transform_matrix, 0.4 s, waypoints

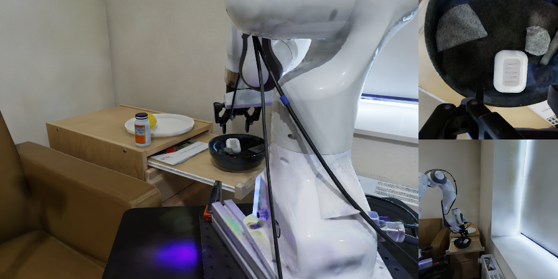R 515 22 106, 34 0 -94, -5 100 -2, 64. Camera -412 173 412, 94 -7 -34, -7 -100 0
matrix: -0.939 -0.052 0.339 0.515 -0.055 0.998 0.001 0.022 -0.338 -0.018 -0.941 0.106; gripper: 0.064

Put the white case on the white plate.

matrix: -0.936 -0.052 0.349 0.533 -0.050 0.999 0.013 0.025 -0.350 -0.005 -0.937 0.050
